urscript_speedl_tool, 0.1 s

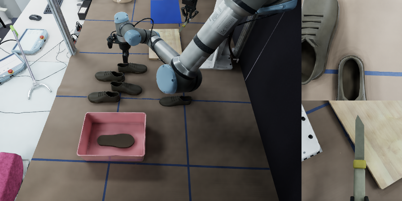R 272 929 1383, -13 97 -22, -87 0 50, 17. L -159 941 975, 0 100 0, 0 0 100, 88. Camera 1031, 0 82 57, 100 1 0

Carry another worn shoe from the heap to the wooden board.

speedl(in_tool([0.000, 0.000, 0.000, 0.00, 0.00, 0.00]), a=5) # right
rq_move(254) # right
speedl(in_tool([-0.002, -0.001, 0.061, 0.00, 0.00, 0.00]), a=5) # left
rq_move(0) # left
